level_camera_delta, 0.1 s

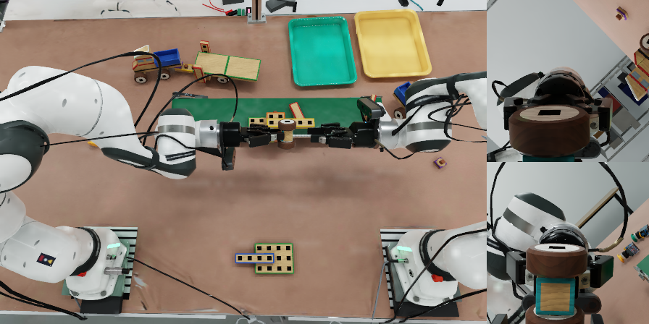R 167 772 334, -100 -1 1, 0 71 71, 54. L 74 771 337, 100 -1 -1, 2 72 70, 31. Camera 1024, -4 95 31, 100 4 0

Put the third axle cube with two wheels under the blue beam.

R500500500 L501503499502500501469
